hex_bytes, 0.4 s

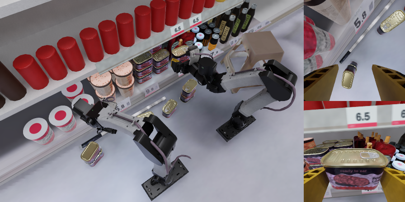R 148 754 717, -52 9 85, 85 5 52, 92. L -215 846 393, -7 93 35, 95 17 -26, 73. Camera 1060, 0 86 52, 100 0 0

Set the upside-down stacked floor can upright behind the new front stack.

8516D690485A8D57DC4415CE7358077016AF8E33A3
